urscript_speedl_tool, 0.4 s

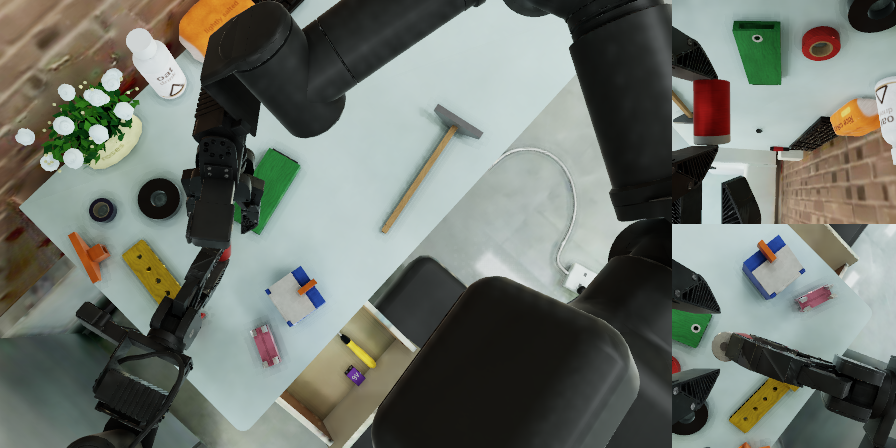R -171 766 132, -17 93 -32, -98 -15 10, 52. L -183 824 96, 37 37 85, 17 -93 34, 61. Camera 998, 0 99 17, 100 0 0

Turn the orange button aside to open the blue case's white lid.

speedl(in_tool([0.000, 0.000, 0.000, 0.00, 0.00, 0.00]), a=5) # right
rq_move(130) # right
speedl(in_tool([-0.022, 0.002, -0.006, -0.02, -0.01, 0.18]), a=5) # left
rq_move(208) # left
